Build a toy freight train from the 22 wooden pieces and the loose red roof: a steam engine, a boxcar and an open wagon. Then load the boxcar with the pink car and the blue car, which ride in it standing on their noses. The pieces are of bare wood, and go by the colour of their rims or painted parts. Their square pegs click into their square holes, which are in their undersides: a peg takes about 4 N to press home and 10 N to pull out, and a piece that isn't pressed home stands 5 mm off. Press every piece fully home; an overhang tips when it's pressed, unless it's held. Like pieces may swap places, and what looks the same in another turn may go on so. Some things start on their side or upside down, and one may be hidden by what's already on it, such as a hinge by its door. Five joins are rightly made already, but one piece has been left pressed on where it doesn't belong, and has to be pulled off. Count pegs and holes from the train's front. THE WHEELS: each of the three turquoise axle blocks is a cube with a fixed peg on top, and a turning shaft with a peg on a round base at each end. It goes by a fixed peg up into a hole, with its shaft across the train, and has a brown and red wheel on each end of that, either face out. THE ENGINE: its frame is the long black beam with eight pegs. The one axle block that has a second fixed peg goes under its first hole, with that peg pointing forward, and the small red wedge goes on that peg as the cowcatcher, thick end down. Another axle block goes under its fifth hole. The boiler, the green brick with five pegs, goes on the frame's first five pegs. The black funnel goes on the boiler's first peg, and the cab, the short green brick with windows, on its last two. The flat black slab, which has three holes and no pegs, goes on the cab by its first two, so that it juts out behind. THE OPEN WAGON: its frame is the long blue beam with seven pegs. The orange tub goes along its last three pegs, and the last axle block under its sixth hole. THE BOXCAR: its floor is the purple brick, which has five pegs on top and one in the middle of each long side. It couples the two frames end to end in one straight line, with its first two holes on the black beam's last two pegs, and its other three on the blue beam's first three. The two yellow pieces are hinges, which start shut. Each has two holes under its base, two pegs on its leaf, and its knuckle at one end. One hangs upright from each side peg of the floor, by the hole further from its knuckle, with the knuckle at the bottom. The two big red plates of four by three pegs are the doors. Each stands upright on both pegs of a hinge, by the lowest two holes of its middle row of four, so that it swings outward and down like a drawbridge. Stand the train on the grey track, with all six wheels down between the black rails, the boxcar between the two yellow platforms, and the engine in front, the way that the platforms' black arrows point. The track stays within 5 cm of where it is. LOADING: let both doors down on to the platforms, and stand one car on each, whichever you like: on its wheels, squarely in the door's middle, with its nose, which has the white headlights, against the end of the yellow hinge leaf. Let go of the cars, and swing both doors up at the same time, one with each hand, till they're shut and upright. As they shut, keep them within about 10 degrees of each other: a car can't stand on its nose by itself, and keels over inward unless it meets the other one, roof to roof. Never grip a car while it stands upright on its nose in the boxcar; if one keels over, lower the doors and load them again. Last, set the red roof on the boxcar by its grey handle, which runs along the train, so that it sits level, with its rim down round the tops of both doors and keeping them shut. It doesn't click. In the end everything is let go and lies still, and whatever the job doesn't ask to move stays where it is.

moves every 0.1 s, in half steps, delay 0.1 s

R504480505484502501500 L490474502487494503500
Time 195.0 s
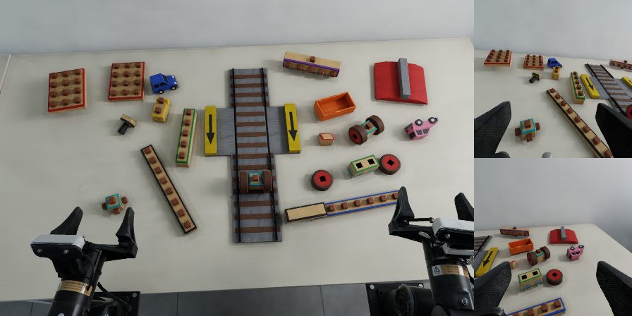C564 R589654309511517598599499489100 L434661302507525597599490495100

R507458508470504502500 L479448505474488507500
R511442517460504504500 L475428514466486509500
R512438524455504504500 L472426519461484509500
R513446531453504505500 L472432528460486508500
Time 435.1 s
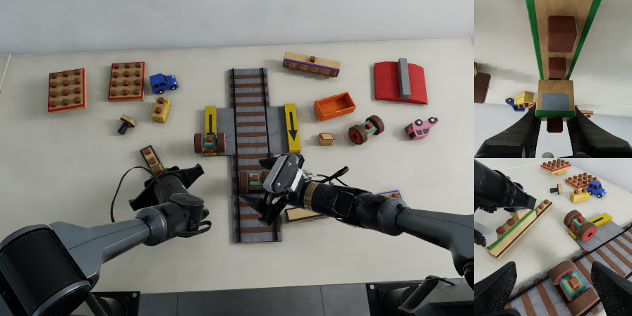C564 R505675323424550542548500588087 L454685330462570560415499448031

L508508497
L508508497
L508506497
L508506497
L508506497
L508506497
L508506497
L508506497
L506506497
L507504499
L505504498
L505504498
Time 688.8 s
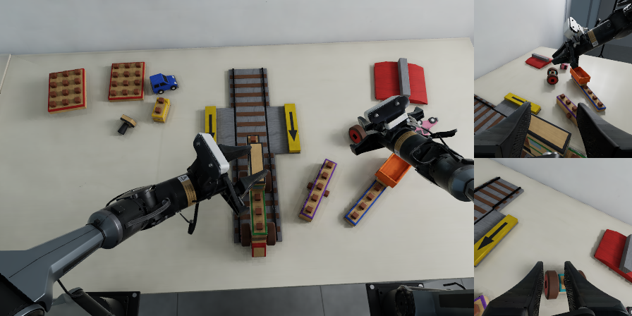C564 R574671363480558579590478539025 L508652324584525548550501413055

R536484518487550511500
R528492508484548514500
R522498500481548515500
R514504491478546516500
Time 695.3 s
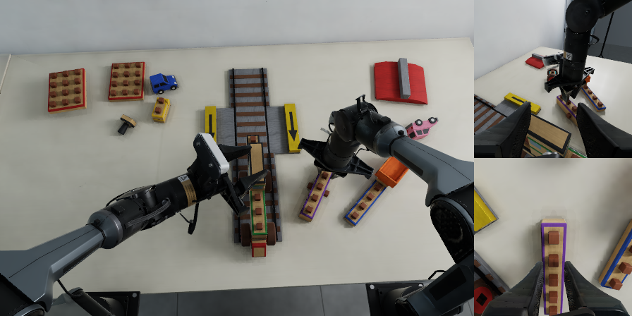C564 R551691334499600500589500454032 L508652324584525548550501413055

R501536498498500499530
R501544498498500499517
R499532497
R498526499
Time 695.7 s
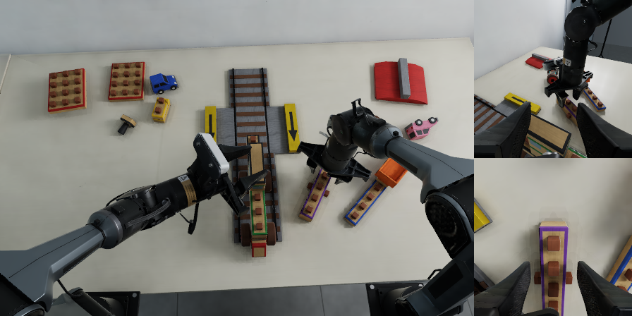C564 R551696334500600500589500454055 L508652324584525548550501413055

R501524498
R501524498
R500524496
R500522496
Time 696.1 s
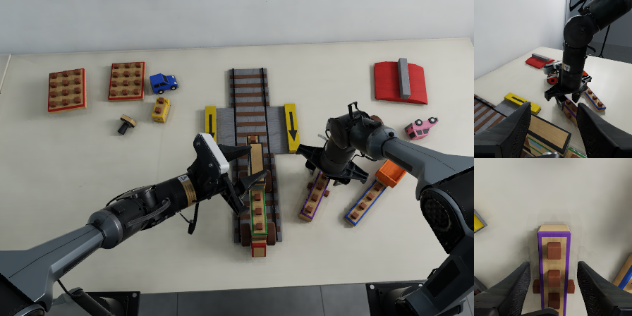C564 R551699335500600500589500454055 L508652324584525548550501413055

R500522496
R499522497
R499516497
R500510496
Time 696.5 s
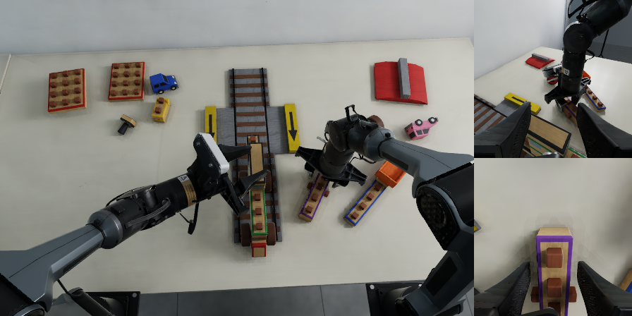C564 R551702335500600500589500454055 L508652324584525548550501413055

R500506496
R500506496
R500504496
R500504496
R500504496
R500504496
R500504496
R500504496
R500504496
hold
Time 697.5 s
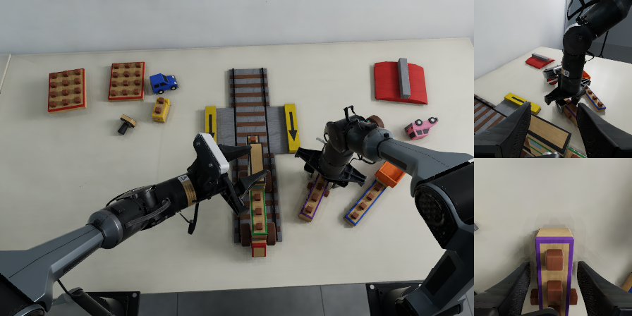C564 R551702334500600499589500454055 L508652324584525548550501413055

hold
hold
hold
R500500500500500500460
R500500500500500500460
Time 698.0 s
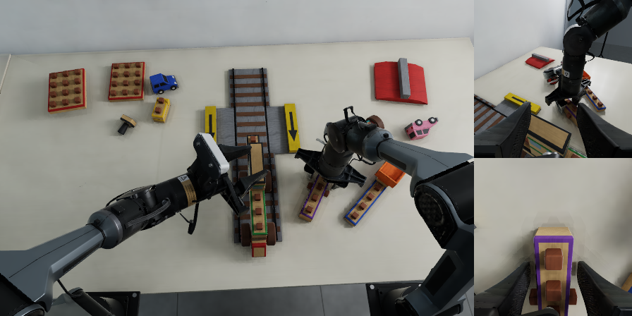C564 R551702334500600499589500454036 L508652324584525548550501413055

R500500500500500500460
R502500501500500500470
R500500500500500500470
R500500500500500500470
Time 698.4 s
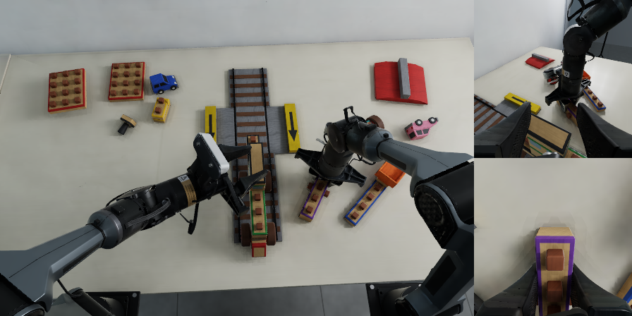C564 R551702334500600499589500454031 L508652324584525548550501413055

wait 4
R505470498 L504498484501510498500
R509440496500504500490 L506496467503522499500
R511424497 L508494459504528497500
R530428482503512499490 L506498449501532498500
R549442467503520499490 L502500445498534499500
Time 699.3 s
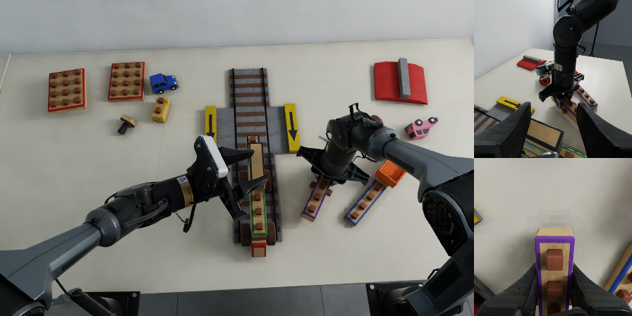C564 R552695332499600499589500454031 L509651320589523538539503408055

R560458459500524500490 L502504445497532501500
R565470448498526499490 L498506447496528500500
R564474445499528497490 L496508451495524502500
R557476446501526498490 L495506457495520502500
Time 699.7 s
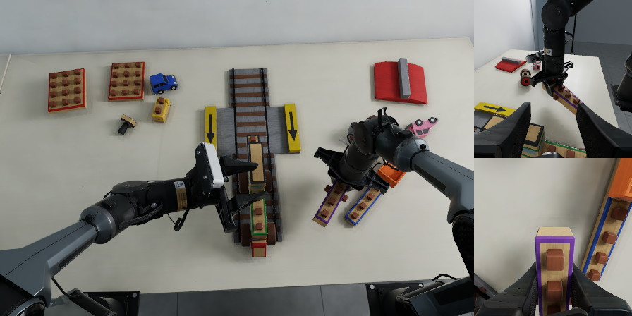C564 R561690325499600499582500443031 L509652312594524523524501403055

R542480463501520498490 L496504469497514501500
R535490471501516498490 L497502480498508499500
R533498474501514498490 L497500489
R533502476501514498490 L497500494
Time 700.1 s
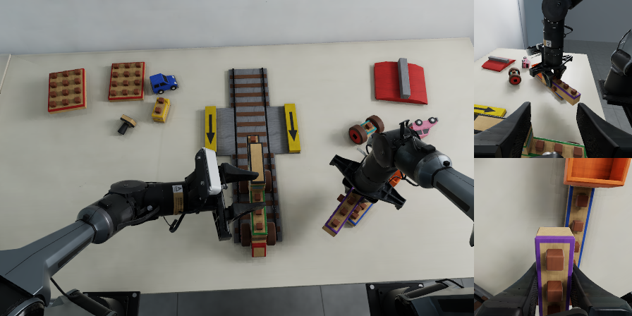C564 R567689317500600497576499435031 L509652309595525518518501402055

R530500482503512499490 L498500495
R521496495504508500490 L498500495
R515500501504506500490 L498500495
R512504506 L498500495
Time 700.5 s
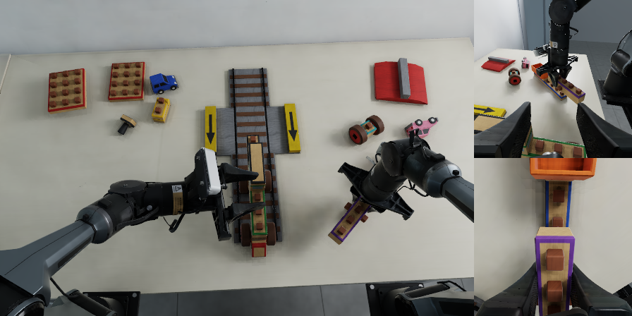C564 R570690315500600497574498433031 L509652309595525518518501402055

R511508506 L498500495
R511510506 L498500495
R511514506 L498500495
R510512503 L498500495
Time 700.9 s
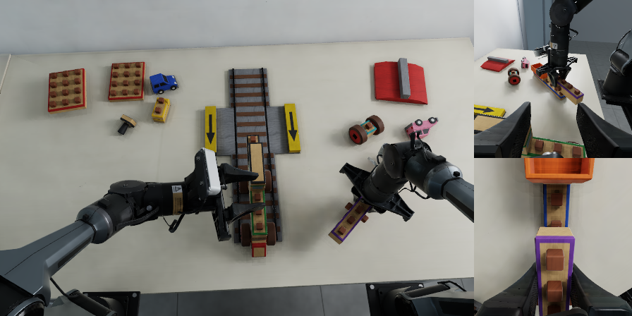C564 R571692315499600499573500432031 L509652308595525517518500402055

R509506505
R507502504
R507500504
R505498503
